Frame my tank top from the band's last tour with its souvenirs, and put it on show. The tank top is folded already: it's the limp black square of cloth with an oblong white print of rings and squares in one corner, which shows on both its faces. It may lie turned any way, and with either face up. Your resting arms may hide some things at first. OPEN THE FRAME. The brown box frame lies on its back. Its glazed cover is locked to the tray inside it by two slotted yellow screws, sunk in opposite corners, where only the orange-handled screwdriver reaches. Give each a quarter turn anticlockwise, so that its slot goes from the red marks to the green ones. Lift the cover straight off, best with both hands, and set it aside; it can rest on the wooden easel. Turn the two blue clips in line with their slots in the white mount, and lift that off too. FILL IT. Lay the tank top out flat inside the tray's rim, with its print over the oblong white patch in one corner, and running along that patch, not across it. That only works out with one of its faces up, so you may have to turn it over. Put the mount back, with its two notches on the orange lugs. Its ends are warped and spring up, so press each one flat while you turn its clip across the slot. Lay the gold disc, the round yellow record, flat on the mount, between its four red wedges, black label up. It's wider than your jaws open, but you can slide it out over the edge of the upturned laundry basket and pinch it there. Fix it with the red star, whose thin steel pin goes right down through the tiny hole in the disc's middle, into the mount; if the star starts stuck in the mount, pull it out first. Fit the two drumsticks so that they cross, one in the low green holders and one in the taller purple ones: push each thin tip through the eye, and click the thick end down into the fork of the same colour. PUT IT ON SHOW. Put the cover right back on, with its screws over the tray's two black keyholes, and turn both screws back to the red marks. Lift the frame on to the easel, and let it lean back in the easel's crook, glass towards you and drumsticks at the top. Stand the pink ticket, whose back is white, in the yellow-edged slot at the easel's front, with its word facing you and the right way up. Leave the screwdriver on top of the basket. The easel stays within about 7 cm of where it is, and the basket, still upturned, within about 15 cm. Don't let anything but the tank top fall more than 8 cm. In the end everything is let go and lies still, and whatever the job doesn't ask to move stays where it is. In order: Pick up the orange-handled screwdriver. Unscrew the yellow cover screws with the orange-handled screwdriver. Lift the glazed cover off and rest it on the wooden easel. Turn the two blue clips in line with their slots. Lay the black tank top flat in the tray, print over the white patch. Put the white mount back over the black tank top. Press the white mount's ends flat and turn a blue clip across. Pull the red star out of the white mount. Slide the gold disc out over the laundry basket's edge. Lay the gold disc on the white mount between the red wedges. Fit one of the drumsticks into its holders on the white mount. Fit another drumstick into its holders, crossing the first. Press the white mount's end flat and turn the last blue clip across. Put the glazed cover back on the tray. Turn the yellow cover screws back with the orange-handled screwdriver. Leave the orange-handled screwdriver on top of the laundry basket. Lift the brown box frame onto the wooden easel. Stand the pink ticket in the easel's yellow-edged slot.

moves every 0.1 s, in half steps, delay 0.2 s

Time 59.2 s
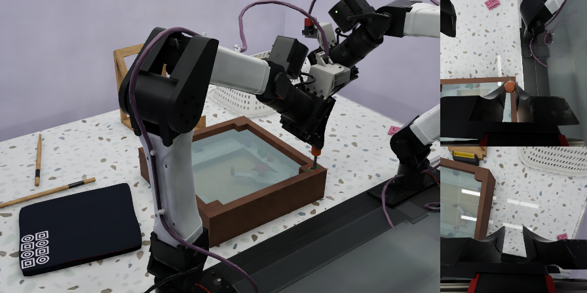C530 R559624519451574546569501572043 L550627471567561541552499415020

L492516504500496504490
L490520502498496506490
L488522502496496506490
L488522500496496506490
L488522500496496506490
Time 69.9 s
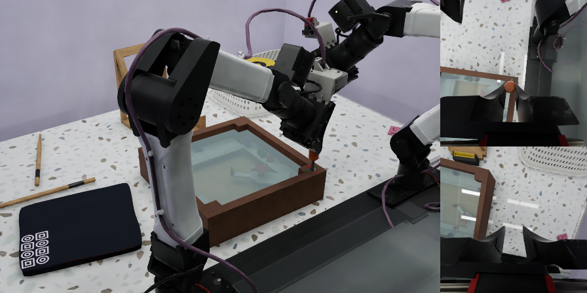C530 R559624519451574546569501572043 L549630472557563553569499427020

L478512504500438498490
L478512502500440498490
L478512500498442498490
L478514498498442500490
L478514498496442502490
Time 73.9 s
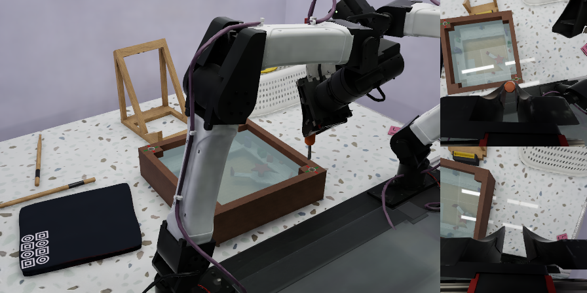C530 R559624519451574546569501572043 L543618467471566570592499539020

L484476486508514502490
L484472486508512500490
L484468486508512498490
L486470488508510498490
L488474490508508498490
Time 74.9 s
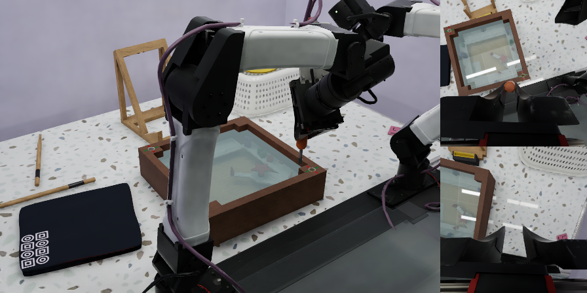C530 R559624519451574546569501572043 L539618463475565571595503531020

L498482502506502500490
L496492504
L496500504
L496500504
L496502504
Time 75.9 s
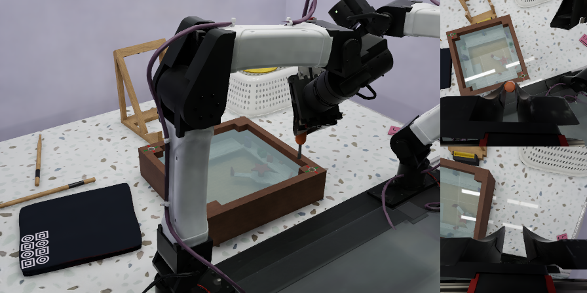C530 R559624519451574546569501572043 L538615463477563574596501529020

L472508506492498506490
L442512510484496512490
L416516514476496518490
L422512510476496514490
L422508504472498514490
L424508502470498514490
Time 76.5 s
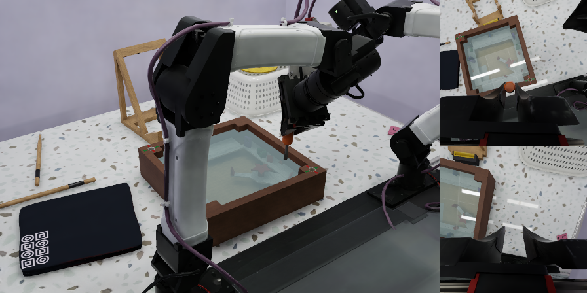C530 R559624519451574546569501572043 L528617467468565569594510533020

L414510506466496514490
L430508504470496510490
L430508500470496508490
L432508498468496508490
L422510498466494508490
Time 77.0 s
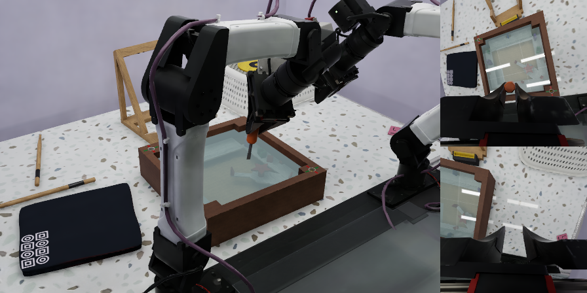C530 R559624519451574546569501572043 L513619470458570558590524537020

L436508498472494504490
L438510496470496502490
L438512492468496500490
L426514490466494500490
L440512490470494500490
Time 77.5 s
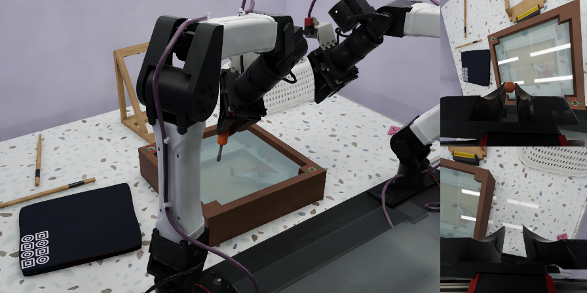C530 R559624519451574546569501572043 L499620471451574545586534537020

L442516486470496498490
L440518480466498496490
L428522478464496494490
L438520478468494496490
L442524470466496494490
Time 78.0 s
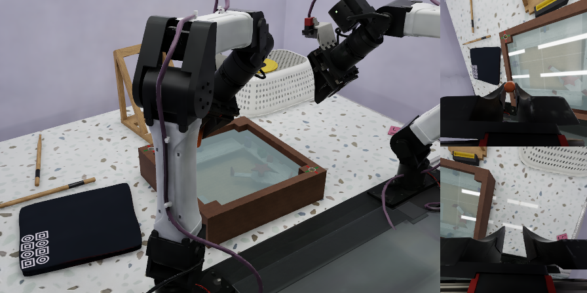C530 R559624519451574546569501572043 L483621470446578531582542538020

L444528464464498492490
L432532458460496488490
L444530462466494490490
L448530458466496486490
L450532454466496484490
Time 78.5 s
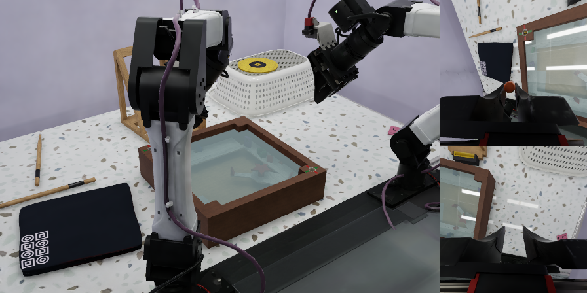C530 R559624519451574546569501572043 L468623466444582515580547538020

L440534446462494480490
L450528452468494482490
L456530448468496480490
L462532444470498478490
L452534436468494474490
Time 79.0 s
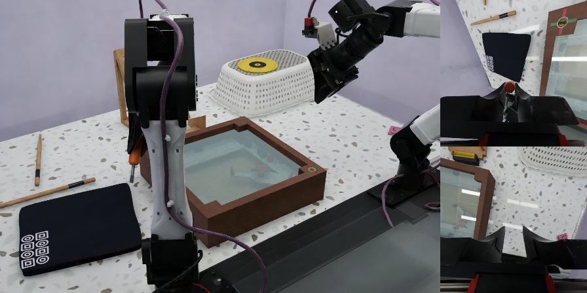C530 R559624519451574546569501572043 L456626460447585501579549537020

L462528446474494476490
L466526444476494474490
L470530440476496470490
L464536430474494466490
L472530442478494470490
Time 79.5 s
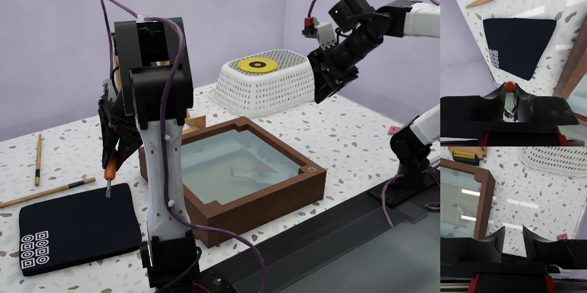C530 R559624519451574546569501572043 L445629450455588486581547534020

L478530442482494468490
L484534440484496466490
L478538426484492462490
L484532440488492466490
L488532442492494466490
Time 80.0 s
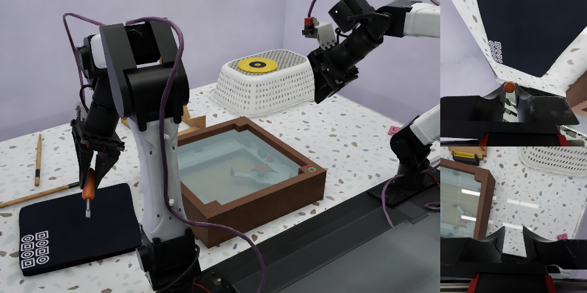C530 R559624519451574546569501572043 L435634437467591473584541535020

L492536442494496464490
L492542430494492460490
L496532442496492464490
L500534446500492464490
L506538444504494462490
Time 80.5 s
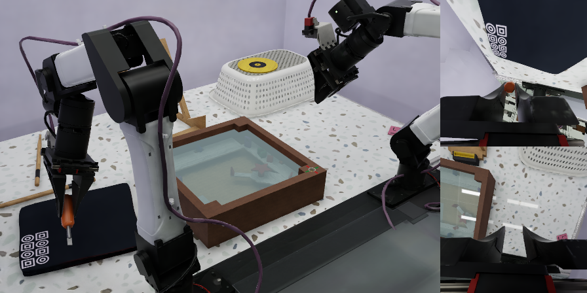C530 R559624519451574546569501572043 L429638423482592465586532541020

L508544430504490458490
L510536444504492464490
L512538448506490466490
L512542448510488468490
L512548436510482466490
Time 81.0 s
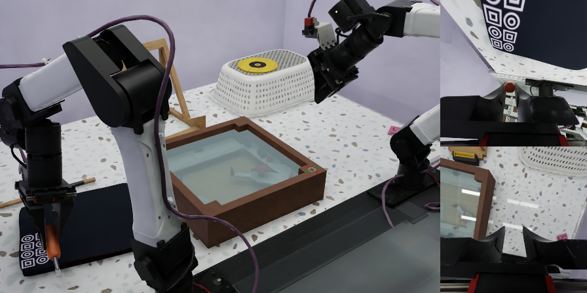C530 R559624519451574546569501572043 L427643410498593464587520546020

L512538450510484470490
L514548466510488474490
L516558478512492478490
L524568484510492476490
L530568488506492476490
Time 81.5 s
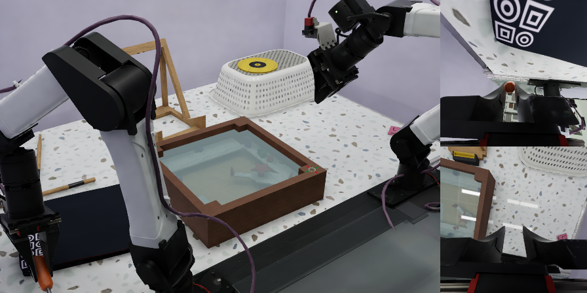C530 R559624519451574546569501572043 L426649400510593465584511554020

L524546502508496482490
L520526512508498486490
L516512514510498490490
L518508514510496490490
L520506512508496488523
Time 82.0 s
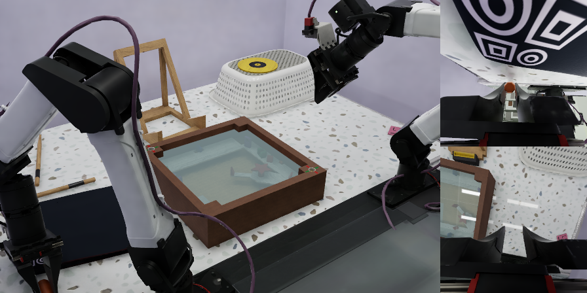C530 R559624519451574546569501572043 L427658396516592465583506555020

L522506512508496488523
L520504510506496488521
L518502506504498488500
L516500502502498490500
L510498500
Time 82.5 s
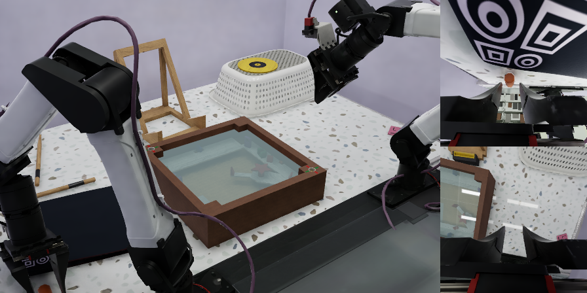C530 R559624519451574546569501572043 L428659397519593467583503556042

L502496500
L508492496498500496500
L516488492496500492500
L510462498496500494500
L502438504
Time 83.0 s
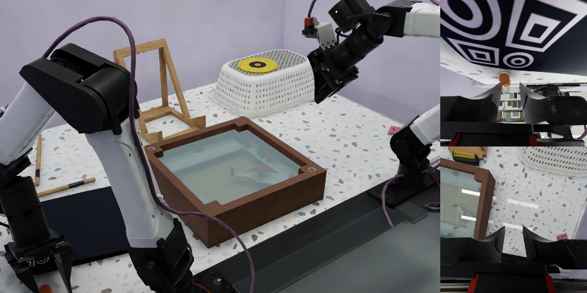C530 R559624519451574546569501572043 L431659397523592468582499557042

R502502498496506502500 L486422518500494506500
R506506496494510502500 L472414532504486516500
R494512486486512498500 L496424548508488522506
R480518476478512494500 L524436560508490524506
R470524470472512490500 L550446570510494526505
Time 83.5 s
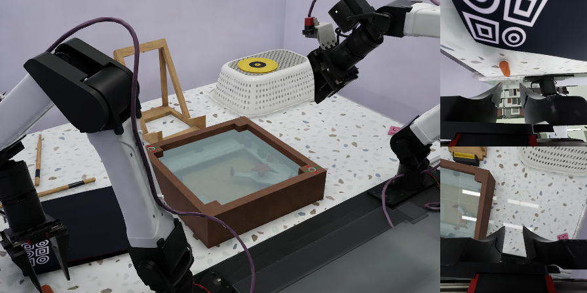C530 R559624519451574546570503571043 L429649400524592468581499558043

R476516478478510492500 L542462552508492520500
R478512478480514490500 L546470548508490518500
R478506476482516490500 L544474550508488520500
R466506470480514488500 L550472562510490524500
R476506480484512490500 L538474550508492520500
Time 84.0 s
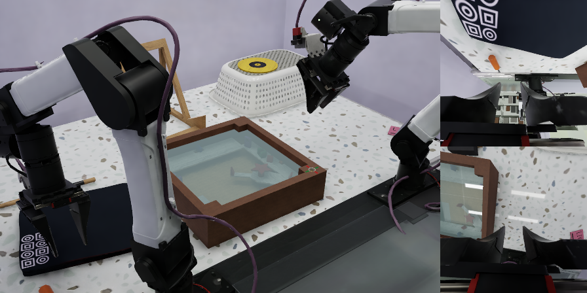C530 R553629514457583536573509567043 L437642411514595473582505558047

R482512478484514486500 L536476552512490520500
R482510476484516484500 L536478556514488520500
R470510470482516482500 L542476570516490524500
R480510478486514484500 L532476560516494522500
R484512476488516482500 L530478562520490520500
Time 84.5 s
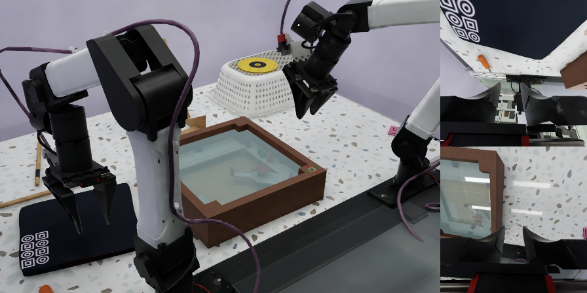C530 R547631510464589528577511563043 L445638421505597477582509556047

R484510476488518480500 L528480570522490520500
R474512470488516476500 L534480586528492520500
R482512476490514478500 L524480580528494520500
R482514476492512478500 L522482584532490520500
R476510478494510480500 L522484590536490518500
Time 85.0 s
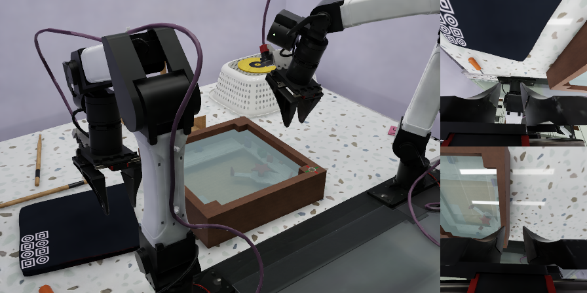C530 R539635504476595520582509557043 L455636432498598482584511553047

R462510476496508478500 L530486604540492518500
R472510480498506480500 L522486594536494516500
R492508488500506484500 L524488598538492514500
R512500496502506488500 L526490600540490512500
R516494500502506492500 L532492606540492510500
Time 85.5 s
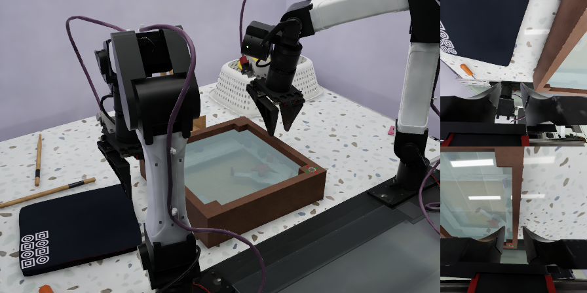C530 R532637500483597516584505555043 L462636442494599491584510554047

R514492500504504492500 L526492598538494508500
R514492502504502492500 L522492590534494506500
R514492502504502492500 L518492580530496506500
R510494500502502494500 L520492574526496506500
R508498500 L516490568526498504500
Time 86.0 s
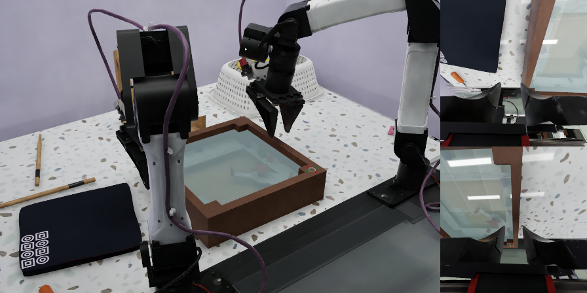C530 R532637500486598516585503553043 L470637452492600503584505554047

R506502498 L512490564524496504500
L508490560524496504500
L508488558522496504500
L508488558522498504500
L508488558522498504500
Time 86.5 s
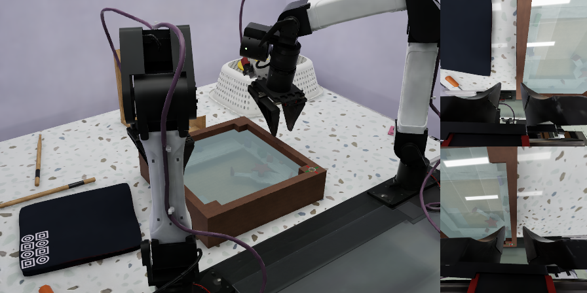C530 R534637500488598517585501552043 L474638456492599506585504552047

L506488554522498504500
L502488550520496504500
L498486546520496504500
L494486546520494504500
L494486544520496504500
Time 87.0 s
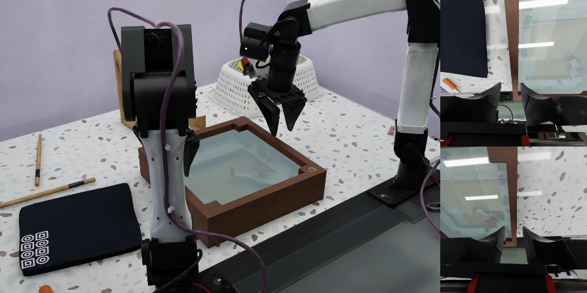C530 R534637500488598517585501552043 L476638458492599508586503551047

L494486544520496504500
L494486540518496504500
L496490528512496504500
L496494516506498504500
L498498504
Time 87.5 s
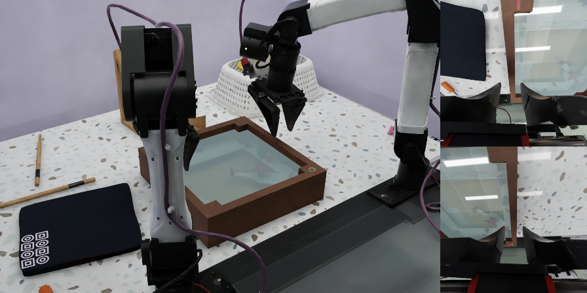C530 R534637500488598517585501552043 L475637463491598515585500553047

hold
L498502496
L500502496
L500502496
hold
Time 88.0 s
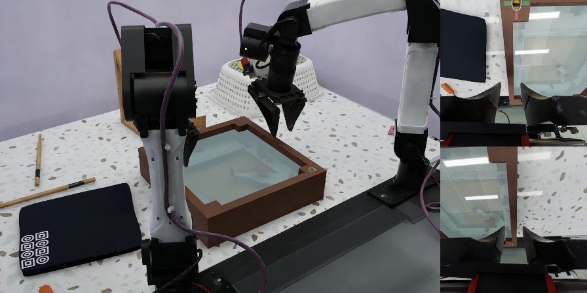C530 R534637500488598517585501552043 L475637464489598516585500553047

L500502496
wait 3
R496512500500498502500 L500514502502500500500
R490524502502498504500 L498524506
R492536500 L498536506
R494542500 L498548502
R498542498500500500500 L498552494
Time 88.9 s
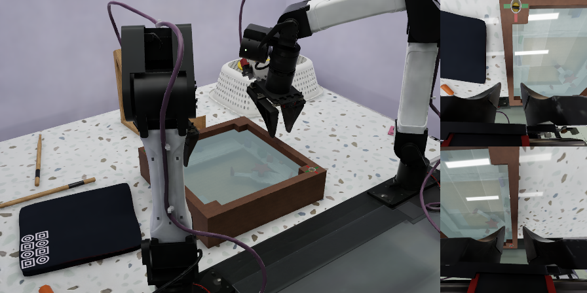C530 R533638500487598517585502552043 L475637465489598518585500553047

R502540498500500498500 L498552488498502498500
R502528498 L498538490
R500516498 L498524496
R498506498 L498512500
L498510498
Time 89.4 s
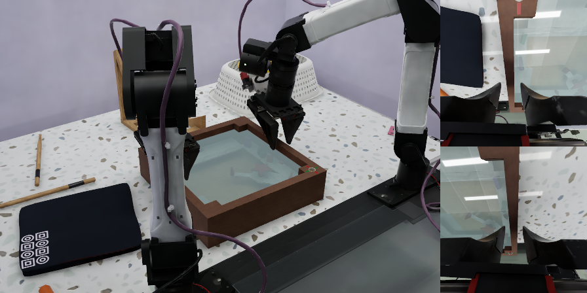C530 R533646500488598517585501552043 L475644463489598516585501553047

R502502498500500498460 L500510496498500500460
R504502498500500498460 L500512494498500500460
R504502498500500498470 L500510494498502498465
R500502496498500500483 L500510494498500498483
R500502496498500500482 L502510494498500498483
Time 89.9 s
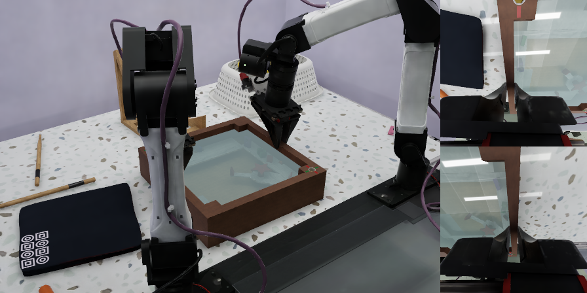C530 R533646500488598518585500553018 L475644464488598517585501553018

R500502496498500500482 L502510494498500498483
R502502496 L502510494
L504510494
R506502496498500498490 L504510488496500498490
R512502494498500494490 L504510482492500498490
R514488494498500494490 L504496482492500498490
R514472494498500494490 L504480482492500496490
R522458492496500490490 L504466474488500496490
R528444490496500488490 L506452466486500496490
R518408500500498492490 L498416480492498500490
R506380510506496500490 L492386494498496506490
R486360538518492512490 L482364522514494514490
